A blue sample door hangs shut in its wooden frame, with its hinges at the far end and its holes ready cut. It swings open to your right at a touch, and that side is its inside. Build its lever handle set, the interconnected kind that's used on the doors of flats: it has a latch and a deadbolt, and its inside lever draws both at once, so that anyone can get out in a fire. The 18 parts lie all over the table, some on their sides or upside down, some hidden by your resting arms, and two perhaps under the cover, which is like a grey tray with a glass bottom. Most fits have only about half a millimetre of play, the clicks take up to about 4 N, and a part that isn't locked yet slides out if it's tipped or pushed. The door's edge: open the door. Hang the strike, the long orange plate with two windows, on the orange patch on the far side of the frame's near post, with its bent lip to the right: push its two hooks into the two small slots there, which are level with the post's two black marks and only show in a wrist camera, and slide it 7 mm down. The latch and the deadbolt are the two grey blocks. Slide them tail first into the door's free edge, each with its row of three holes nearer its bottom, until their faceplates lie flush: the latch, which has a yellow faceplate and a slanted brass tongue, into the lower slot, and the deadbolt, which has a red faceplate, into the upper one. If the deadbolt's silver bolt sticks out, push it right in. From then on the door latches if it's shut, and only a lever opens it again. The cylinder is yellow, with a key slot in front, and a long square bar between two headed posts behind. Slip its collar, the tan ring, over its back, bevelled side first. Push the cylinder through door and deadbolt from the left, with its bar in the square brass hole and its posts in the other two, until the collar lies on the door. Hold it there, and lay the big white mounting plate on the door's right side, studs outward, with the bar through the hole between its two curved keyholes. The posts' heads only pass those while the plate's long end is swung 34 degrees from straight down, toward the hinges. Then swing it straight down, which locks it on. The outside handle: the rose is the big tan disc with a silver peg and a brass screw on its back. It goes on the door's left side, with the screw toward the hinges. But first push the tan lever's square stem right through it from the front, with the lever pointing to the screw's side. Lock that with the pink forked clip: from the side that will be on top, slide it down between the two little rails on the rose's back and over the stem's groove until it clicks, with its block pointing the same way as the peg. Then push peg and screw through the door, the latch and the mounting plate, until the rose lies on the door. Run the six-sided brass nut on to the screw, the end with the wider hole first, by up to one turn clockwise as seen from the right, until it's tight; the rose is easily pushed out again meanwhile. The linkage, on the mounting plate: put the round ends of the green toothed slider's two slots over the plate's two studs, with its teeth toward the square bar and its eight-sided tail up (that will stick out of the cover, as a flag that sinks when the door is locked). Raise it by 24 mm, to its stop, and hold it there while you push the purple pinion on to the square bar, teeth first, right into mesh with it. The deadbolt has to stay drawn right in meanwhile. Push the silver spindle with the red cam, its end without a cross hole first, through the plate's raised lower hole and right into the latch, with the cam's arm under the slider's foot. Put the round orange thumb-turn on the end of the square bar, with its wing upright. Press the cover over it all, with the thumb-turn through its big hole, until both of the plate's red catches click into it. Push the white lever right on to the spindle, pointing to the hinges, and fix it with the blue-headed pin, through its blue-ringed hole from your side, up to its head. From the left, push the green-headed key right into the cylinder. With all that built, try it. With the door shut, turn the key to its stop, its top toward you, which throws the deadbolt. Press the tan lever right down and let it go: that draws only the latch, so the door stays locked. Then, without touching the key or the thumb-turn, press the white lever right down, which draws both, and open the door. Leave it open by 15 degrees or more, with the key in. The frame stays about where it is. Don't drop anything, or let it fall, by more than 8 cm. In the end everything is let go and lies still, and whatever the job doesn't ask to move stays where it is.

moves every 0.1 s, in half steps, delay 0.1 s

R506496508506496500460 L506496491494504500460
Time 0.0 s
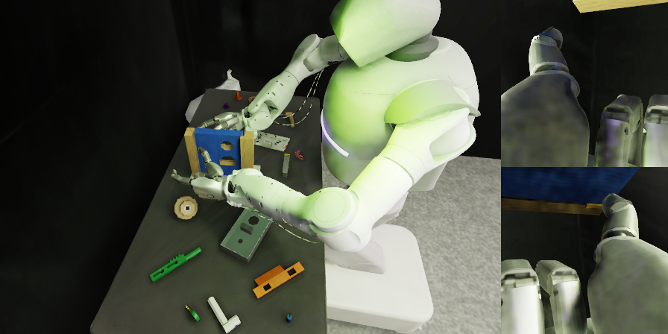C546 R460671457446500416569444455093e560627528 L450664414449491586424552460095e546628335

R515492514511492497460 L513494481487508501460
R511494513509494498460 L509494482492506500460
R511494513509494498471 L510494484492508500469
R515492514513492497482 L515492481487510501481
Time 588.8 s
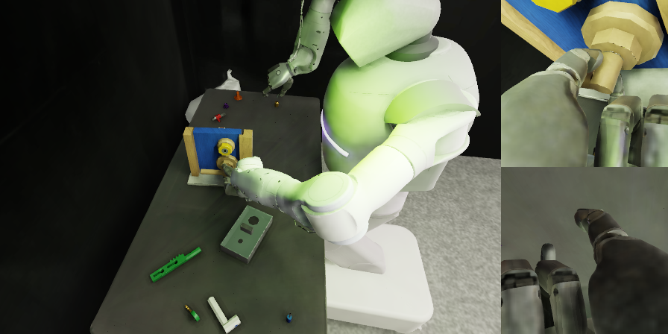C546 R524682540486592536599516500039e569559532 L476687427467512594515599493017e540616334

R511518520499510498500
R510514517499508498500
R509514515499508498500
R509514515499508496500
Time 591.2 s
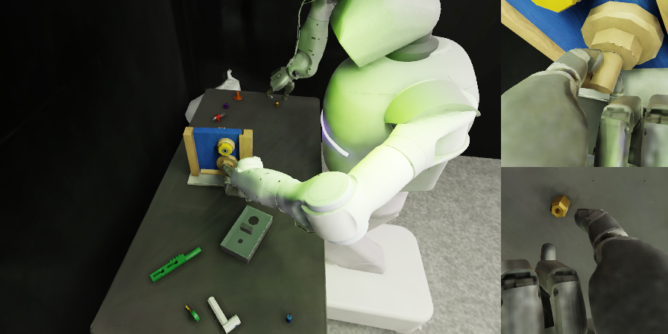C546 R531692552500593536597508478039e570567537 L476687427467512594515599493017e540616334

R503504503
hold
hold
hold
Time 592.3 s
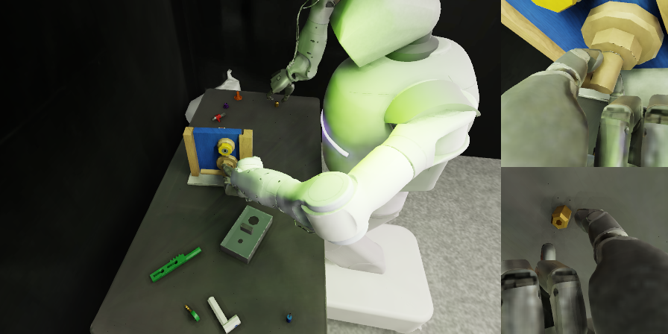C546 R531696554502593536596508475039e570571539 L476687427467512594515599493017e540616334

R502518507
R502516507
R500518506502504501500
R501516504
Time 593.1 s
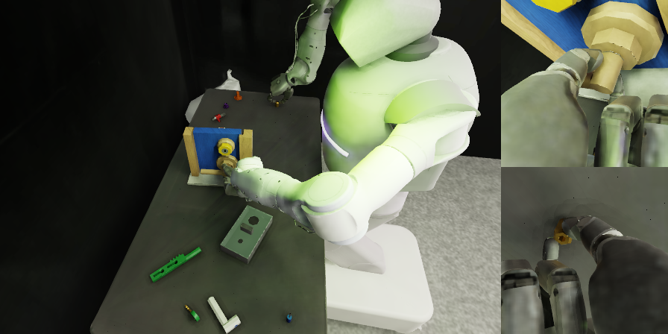C546 R532702556503593536595509471014e570576541 L476687427467512594515599493017e540616334

R500500500500500500488
R500488500
R500478500
R498472499e491472485
R498472499e490470483
R498472501
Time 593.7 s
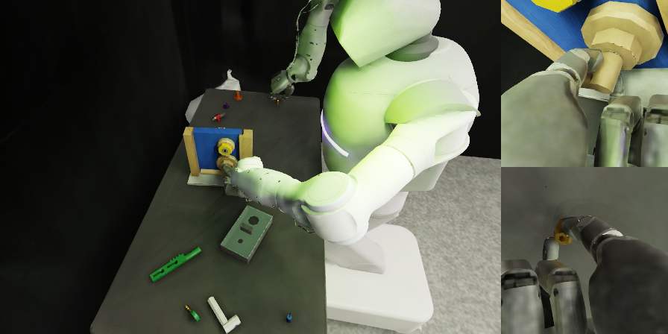C546 R532698556503593536595509470014e569573539 L476687427467512594515599493017e540616334

R498472501
R498472499
R498484499
R498494499
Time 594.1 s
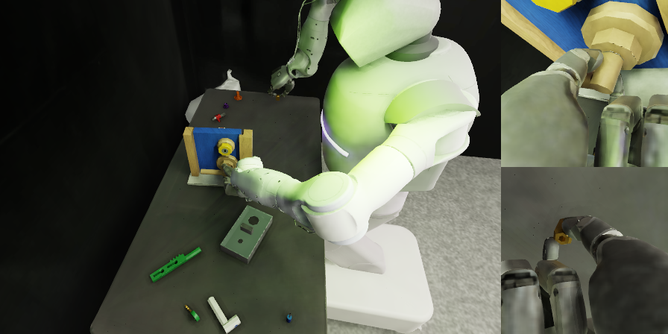C546 R532692556503593537595509471014e569567537 L476687427467512594515599493017e540616334

hold
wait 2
R496492493496500501490
R491484485492500500490
R489484487494500500490
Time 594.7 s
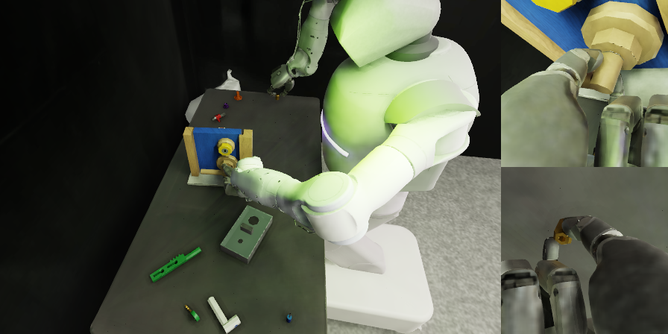C546 R531691555503594534595508470014e570566537 L476687427467512594515599493017e540616334

R488492484494498500490
R487498478489498501490e489496493
R485500477489500501490e489498493
R485500477489500501490
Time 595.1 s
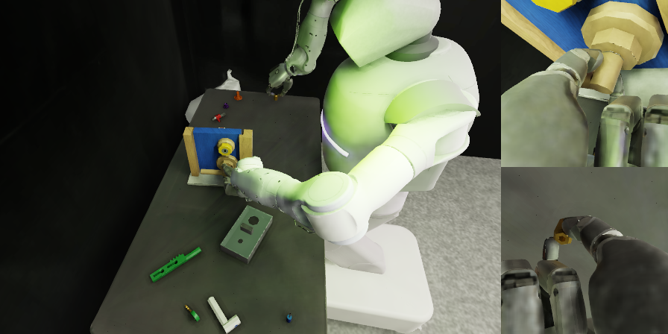C546 R529689551502596528595507471014e570564536 L476687427467512594515599493017e540616334

R485500477487500501490
R488500482492500500490
R488500482492500500490e493500496
R487500478489500501490e493500496
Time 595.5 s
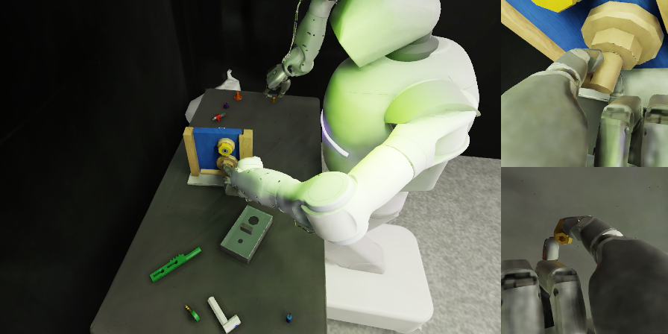C546 R526689547502598521595505470014e571564536 L476687427467512594515599493017e540616334

R486498476489498501490
R486500476489498501490
R483500477489500501490
R485500477487500501490
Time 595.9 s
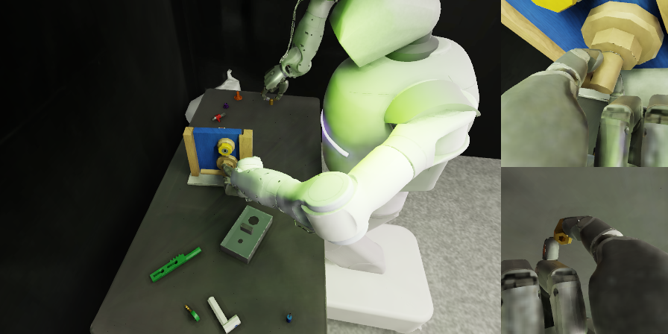C546 R523689541501599513596503471014e570564536 L476687427467512594515599493017e540616334

R490500483491500502490
R488500482491500502490e494502498
R485500477489500501490e492502498
R485498477489500501490
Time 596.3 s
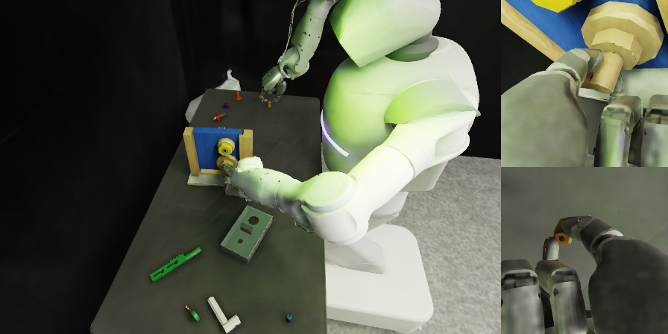C546 R520689537500600505596502470014e571566537 L476687427467512594515599493017e540616334

R485500477490500499490
R485500477490500499490
R486500476487500501490
R490500483491500502490
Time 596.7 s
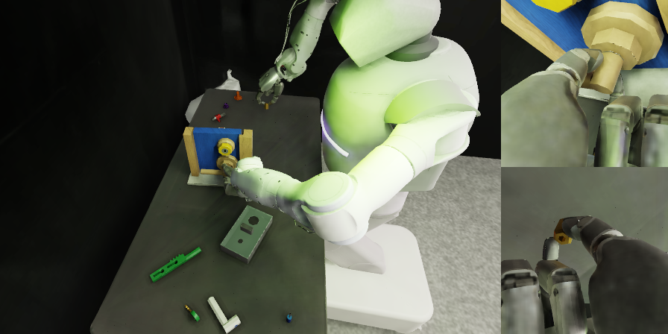C546 R517689533500600498596500471014e571567538 L476687427467512594515599493017e540616334

R490500483492500500490
R487500478489500501490
R486500476489498501490
R485500477489498501490
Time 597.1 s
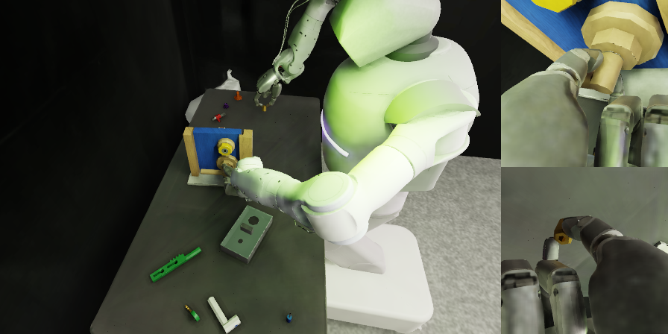C546 R514688528499599490596498471014e572569539 L476687427467512594515599493016e540616334

R485500477487500501490
R488502476487500501490
R490502483492500500490e492506498
R490500483492500500490e492506498
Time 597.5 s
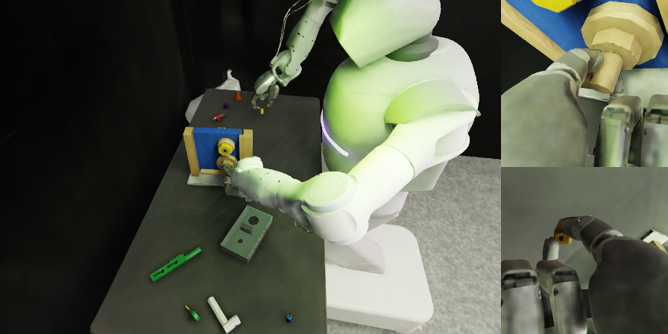C546 R511689523498598481596497472014e572572540 L476687427467512594515599493016e540616334

R487498478489500501490
R487500478489500501490
R485502477489500501490
R486502476487500501490
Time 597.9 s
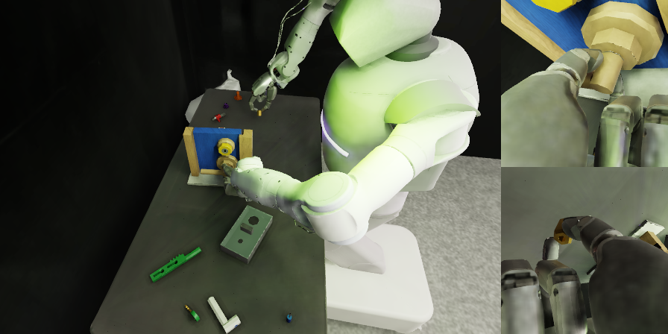C546 R508688518497597474596495472014e571573541 L476687427467512594515599493016e540616334

R488500476488500499490
R490500483492500500490
R490500483492500500490
R487500478489500501490
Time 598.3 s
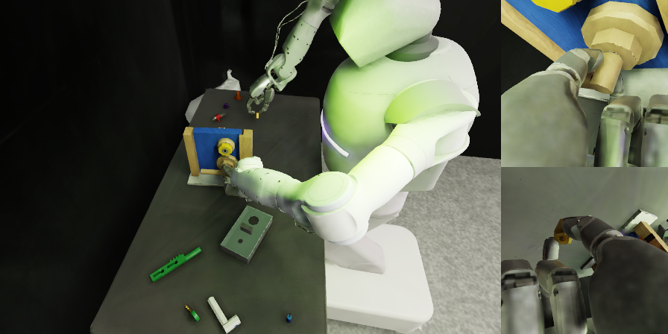C546 R506688514497595468596494473014e571576541 L476687427467512594515599493016e540616334

R485500477489498501490
R485500477489500501490
R486500476489500501490
R488502476489500501490
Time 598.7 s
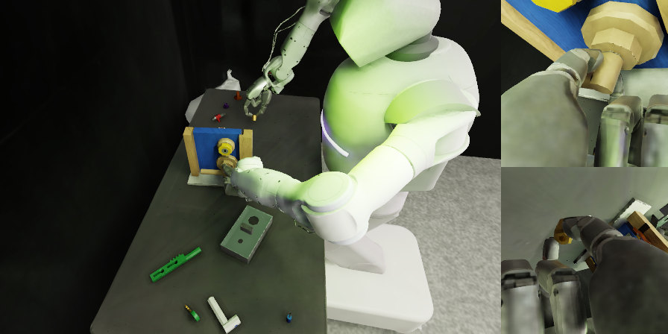C546 R503688509496591459596492474014e569579541 L476687427467512594515599493016e540616334

R490502483492500500490
R490500483492500500490
R487500478490498499490
R486500476487498501490
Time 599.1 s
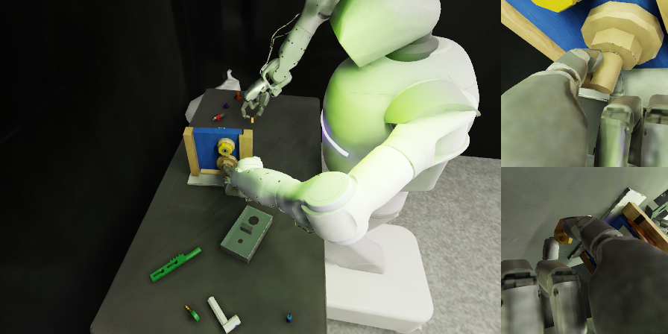C546 R500688505496589454596491474014e568581541 L476687427467512594515599493016e540616334

R486500476487500501490
R485502477489500501490
R486500476489500501490
R490500483492500500490
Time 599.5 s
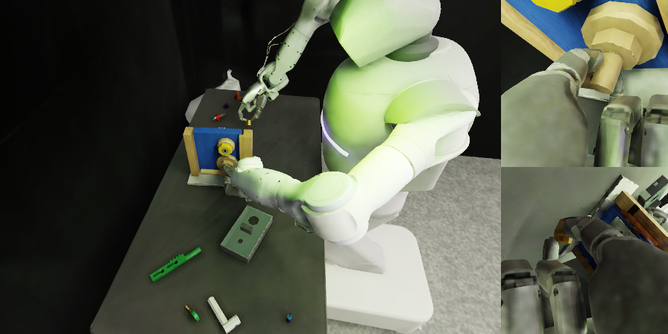C546 R497688500495584445596489476014e565585540 L476687427467512594515599493016e540616334

R490500483492500500490
R487500478489500501490
R486502476489498501490
R488502476490498499490
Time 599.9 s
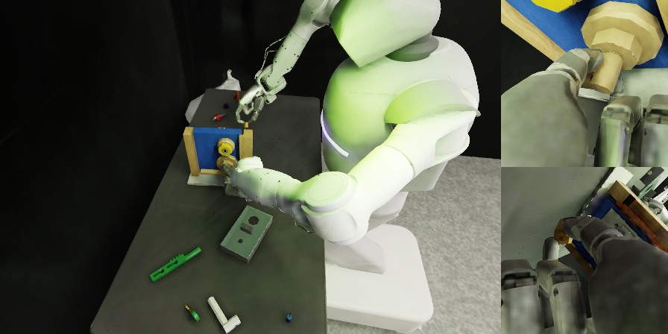C546 R494688495495579440597488477014e563588540 L476687427467512594515599493016e540616334

R488500476488500499490e501526504
R486500476487500501490e505530505
R491502485492500500490
R490500483492500500490
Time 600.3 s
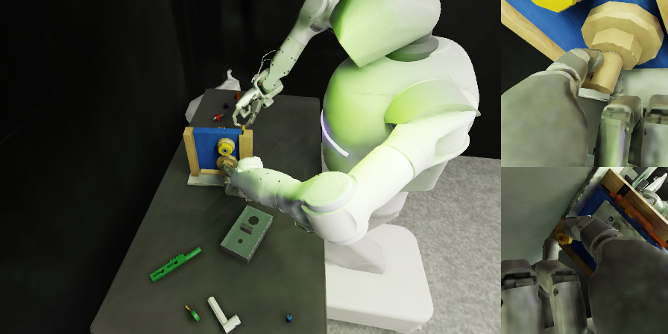C546 R491688490495574433597487478014e562593539 L476687427467512594515599493016e540616334

R485500477489500501490
R486502476489498501490
R488500476489498501490e500528500
R486500476489500501490e504532501
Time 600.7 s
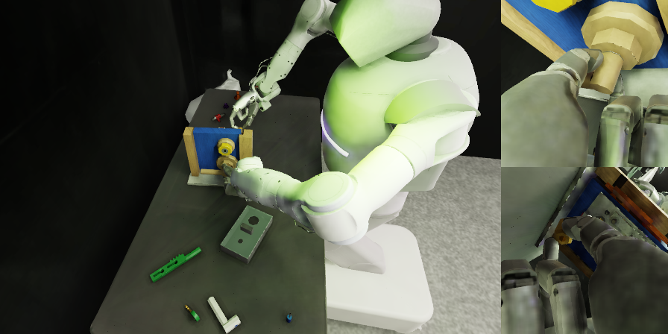C546 R488687486495569428597486480014e560596538 L476687427467512594515599493016e540616334

R487504478490502499490
R491502481492500500490
R490500483492498500490
R487500478489500501490
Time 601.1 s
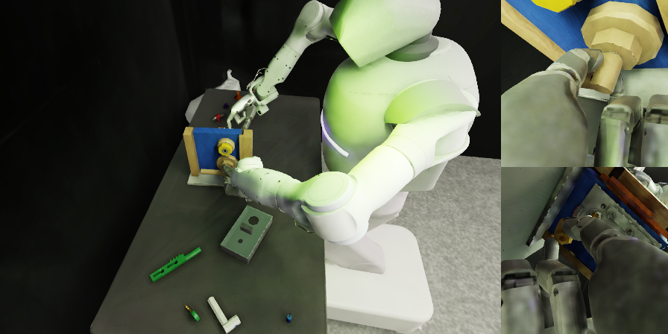C546 R486688482494564424597485480014e560600537 L476687427467512594515599493016e540616334

R486500474487500501490e503534497
R488500476487500501490e505536497
R489502480490500499490
R486500476490498499490
